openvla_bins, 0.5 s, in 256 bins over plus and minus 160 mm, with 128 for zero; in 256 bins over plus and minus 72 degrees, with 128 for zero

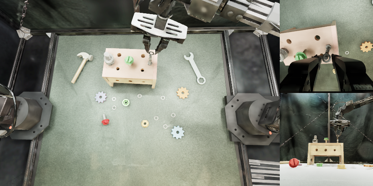R 41 -142 489, -11 33 94, 97 25 3, 18. L -362 36 405, 24 25 94, 3 -97 26, 49. Camera 645, -5 -25 -97

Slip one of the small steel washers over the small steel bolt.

126 131 129 128 128 127 20 128 128 128 128 128 128 217
